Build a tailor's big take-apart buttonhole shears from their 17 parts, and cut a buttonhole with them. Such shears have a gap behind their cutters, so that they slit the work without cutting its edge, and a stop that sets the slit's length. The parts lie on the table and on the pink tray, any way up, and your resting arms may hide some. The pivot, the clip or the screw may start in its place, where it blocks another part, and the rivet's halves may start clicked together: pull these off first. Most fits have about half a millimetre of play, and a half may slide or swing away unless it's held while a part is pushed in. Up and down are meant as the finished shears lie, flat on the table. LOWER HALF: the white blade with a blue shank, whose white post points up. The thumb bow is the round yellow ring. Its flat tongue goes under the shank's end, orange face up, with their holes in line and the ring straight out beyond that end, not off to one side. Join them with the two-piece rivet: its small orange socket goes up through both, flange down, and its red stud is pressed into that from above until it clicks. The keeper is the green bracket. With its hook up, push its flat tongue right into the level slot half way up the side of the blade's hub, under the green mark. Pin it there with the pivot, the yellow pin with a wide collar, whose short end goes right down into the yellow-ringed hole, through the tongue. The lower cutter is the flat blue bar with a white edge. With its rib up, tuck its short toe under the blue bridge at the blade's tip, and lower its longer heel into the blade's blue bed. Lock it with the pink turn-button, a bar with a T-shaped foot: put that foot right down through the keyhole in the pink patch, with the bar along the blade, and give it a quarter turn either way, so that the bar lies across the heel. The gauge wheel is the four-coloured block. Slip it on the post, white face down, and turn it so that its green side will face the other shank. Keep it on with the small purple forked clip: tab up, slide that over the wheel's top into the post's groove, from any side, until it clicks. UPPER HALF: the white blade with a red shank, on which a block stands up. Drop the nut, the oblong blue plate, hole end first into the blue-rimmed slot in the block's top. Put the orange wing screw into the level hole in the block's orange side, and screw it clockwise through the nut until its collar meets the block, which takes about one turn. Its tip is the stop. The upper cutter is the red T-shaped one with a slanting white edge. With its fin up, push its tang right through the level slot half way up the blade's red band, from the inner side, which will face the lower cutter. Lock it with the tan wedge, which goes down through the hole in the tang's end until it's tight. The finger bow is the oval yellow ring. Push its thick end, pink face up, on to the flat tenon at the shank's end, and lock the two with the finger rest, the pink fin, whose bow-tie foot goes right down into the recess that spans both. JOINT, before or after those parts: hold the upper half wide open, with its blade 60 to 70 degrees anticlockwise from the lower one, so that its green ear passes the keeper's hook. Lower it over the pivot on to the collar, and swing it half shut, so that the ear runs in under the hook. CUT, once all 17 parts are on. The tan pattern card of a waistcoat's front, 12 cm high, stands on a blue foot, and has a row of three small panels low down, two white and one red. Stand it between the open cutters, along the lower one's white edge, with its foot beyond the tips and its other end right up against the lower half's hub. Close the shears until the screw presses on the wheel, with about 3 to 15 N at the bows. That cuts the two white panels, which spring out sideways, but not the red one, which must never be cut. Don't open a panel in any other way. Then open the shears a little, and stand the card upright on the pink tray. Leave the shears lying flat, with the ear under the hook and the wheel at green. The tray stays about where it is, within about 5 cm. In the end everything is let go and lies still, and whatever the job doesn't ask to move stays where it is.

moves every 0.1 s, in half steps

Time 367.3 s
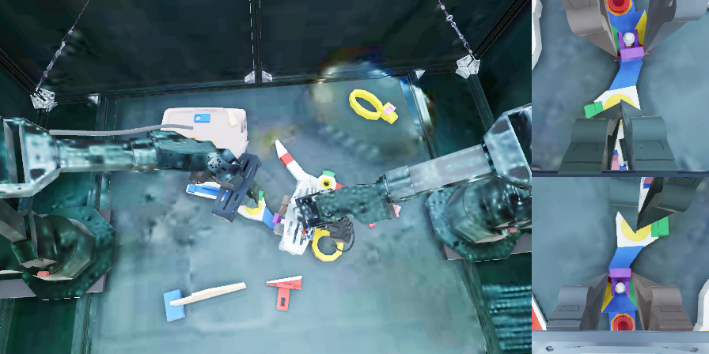C568 R506690300465593511528499596030 L494689309533593485458500409000

R505452494500500500505 L496460520
R498432498 L492450541
R490432501496532500500 L481450583503496494500
R484436500494564495500 L473456610503496492500
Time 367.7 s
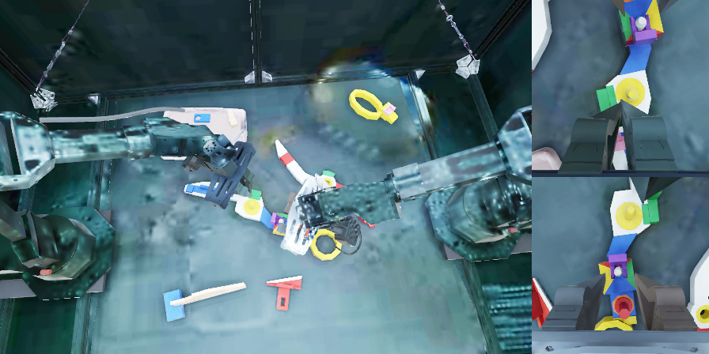C568 R509683299472595514541499591034 L489686318529594484457498410000

R484450500499592494500 L467460621503498492500
R484466502503602492500 L465460621503498492500
R484480502510606497500 L483462545503498494500
R483488504516608502500 L501466472
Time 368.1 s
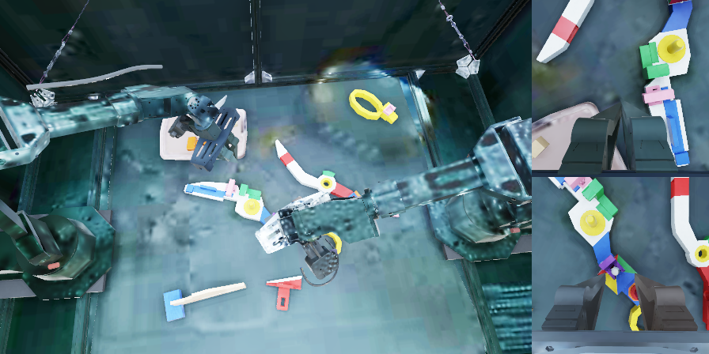C568 R509680299493595530588492547034 L482682333531594484460498409000

R484498502523604510500 L517462431503504494500
R485506505529602515500 L519460432503504494500
R483510504528582517500 L514468461503502494500
R483512504524562517500 L512476483503502494500
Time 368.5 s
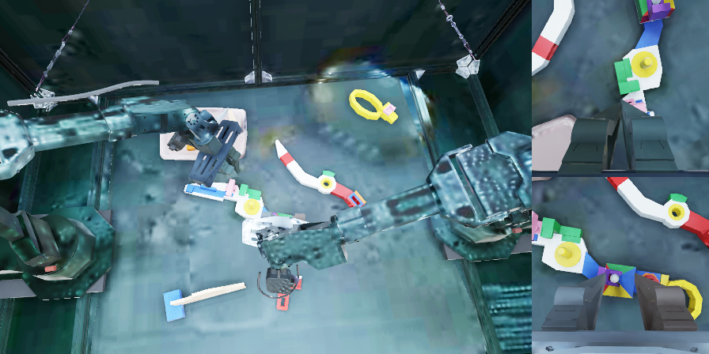C568 R510682299509589545600494492034 L483680324530594484458498409000

R482504502513532513500 L511480495503500494500
R484494502505512509500 L509480495
R482488502501502508505 L509480495
R484486502499502508505 L511480495
